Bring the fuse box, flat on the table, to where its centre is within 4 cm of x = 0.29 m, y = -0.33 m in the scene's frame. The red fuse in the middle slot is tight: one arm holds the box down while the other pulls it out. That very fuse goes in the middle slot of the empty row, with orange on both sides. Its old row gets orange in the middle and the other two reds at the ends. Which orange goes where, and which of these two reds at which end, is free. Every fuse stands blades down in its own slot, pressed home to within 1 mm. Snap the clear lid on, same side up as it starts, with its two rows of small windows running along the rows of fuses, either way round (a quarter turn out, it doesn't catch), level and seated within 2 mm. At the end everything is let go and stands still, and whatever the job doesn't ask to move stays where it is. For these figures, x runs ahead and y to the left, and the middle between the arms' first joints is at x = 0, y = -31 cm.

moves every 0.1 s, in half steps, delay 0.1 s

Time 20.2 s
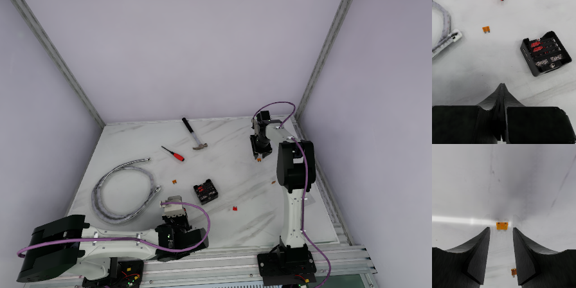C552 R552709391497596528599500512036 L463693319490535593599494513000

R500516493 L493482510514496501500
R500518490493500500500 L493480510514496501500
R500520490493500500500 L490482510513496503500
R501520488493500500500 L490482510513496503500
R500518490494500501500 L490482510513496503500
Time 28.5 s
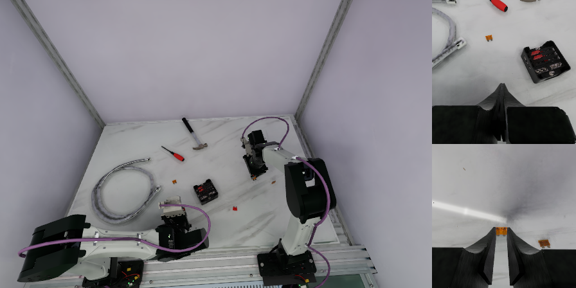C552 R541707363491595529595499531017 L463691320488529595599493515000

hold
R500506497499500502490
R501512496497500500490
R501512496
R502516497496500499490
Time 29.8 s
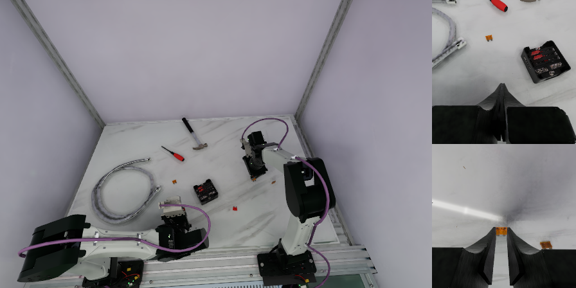C552 R541709362491596528595500531017 L463691320488529595599494515000

R504536488487500497490
R504536488487500497490
R504536488487500497490
R504536488487502497490
R504536488488502496490
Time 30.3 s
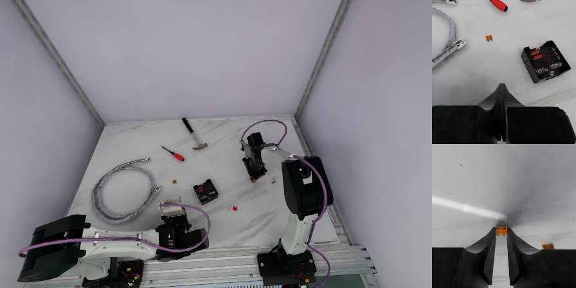C552 R541711361491596526595500532017 L463691320488529595599494515000

R504536488488502496490
R506536489488502496490
R500500500500500500490
hold
R500500500
hold
R500500500500500500518
R501500498500500500518
R501500498500500500517
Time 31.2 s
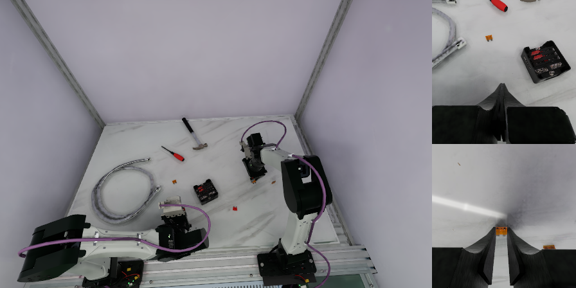C552 R541712361491597525595500532025 L463691320488529595599494515000

hold
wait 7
R499488504503500500500
R500474507507500500500
R497462510510500503500
R497456513513500503500
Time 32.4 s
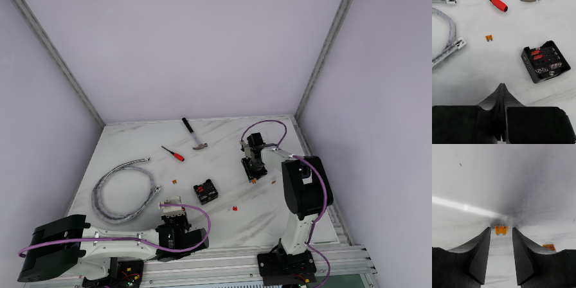C552 R541710361491596526595500532034 L463691320488529595599494515000

R500456500494500498500
R504458485474500491500
R507458478451500482500
R508464473433502476500
R509496469421502472500
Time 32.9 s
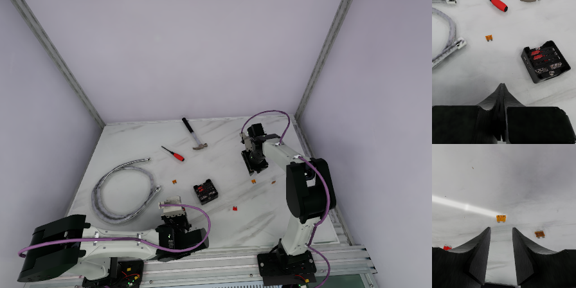C552 R540699364491597524595501532034 L463691320488529595599494515000

R513520460413502469500
R514546465429502471500
R511560476449502478500
R513544473466502482500
R511522479480502487500
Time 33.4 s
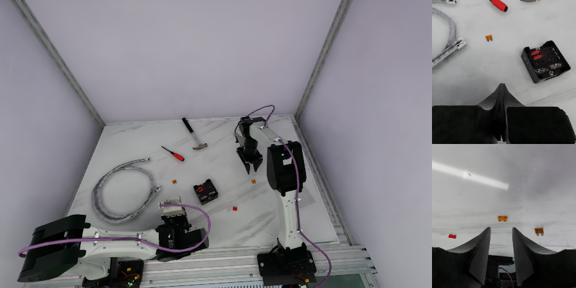C552 R538704366501600490594502533034 L463691320488529595599494515000

R510506487489504489500
R508502493492504491500
R508502493492504491500
R508502493492502491500
R508504493492502491500
R509504492492502491500
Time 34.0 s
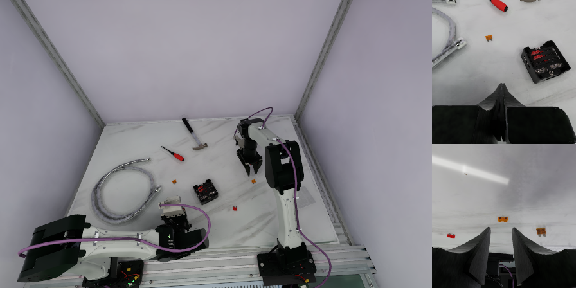C552 R539705365502599487594502533034 L463691320488529595599494515000

R509504492492502491500
R509504492492502491500
R509504492492502491500
R509504492492502491500
R506506492492502491500
R505508494492502494500
R503508492494502495500
R502506494
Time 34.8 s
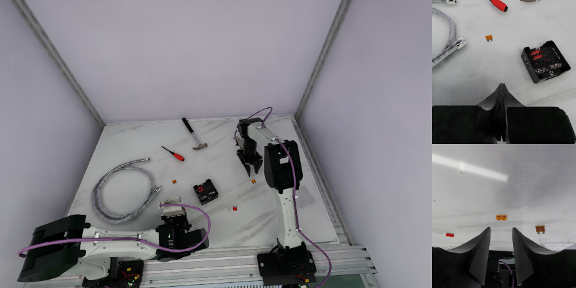C552 R539705364505599485594500533034 L463691320488529595599494515000

R502504497
R501504498
R501504498
R501504498
R501504498
R501504498
R501504498
R500504500
R500504500
R501510496
R502514494496502499500
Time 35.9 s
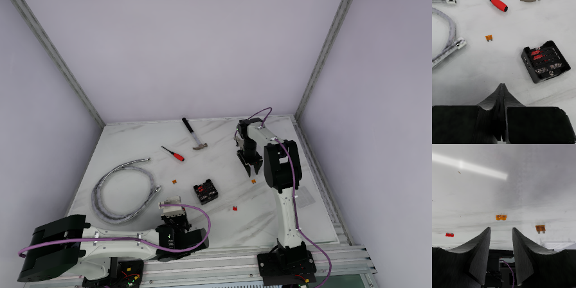C552 R540705364506599484595500532034 L463691320488529595599494515000

R503516492
R503522490494502498500
R503524490491502498500
R503524490491502498500
R504526488491500498500
